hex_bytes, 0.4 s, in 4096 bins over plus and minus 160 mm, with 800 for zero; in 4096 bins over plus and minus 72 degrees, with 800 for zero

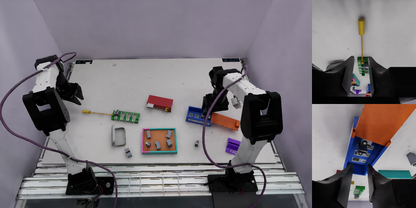R 230 799 502, 0 100 0, 3 0 -100, 28. L -402 765 548, 0 100 1, 17 -1 98, 30. Camera 881, -2 83 56, 100 2 0

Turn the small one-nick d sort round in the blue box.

81B8348847E580C8ACAC9800800800800800800A37
